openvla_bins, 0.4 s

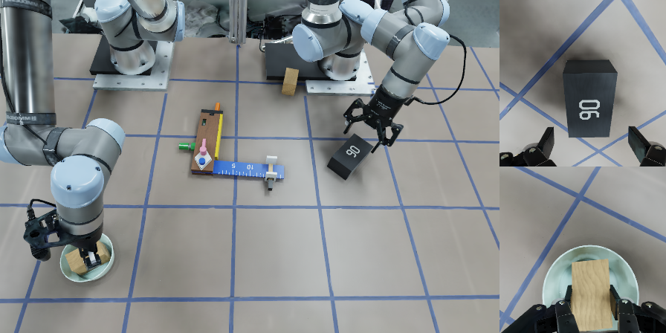R -383 207 727, -32 62 72, -52 -75 41, 45. L 308 -68 872, -28 69 67, 73 61 -32, 88. Camera 803, 5 -51 -86

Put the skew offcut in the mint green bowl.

128 129 130 128 128 128 14 128 128 128 128 128 128 255
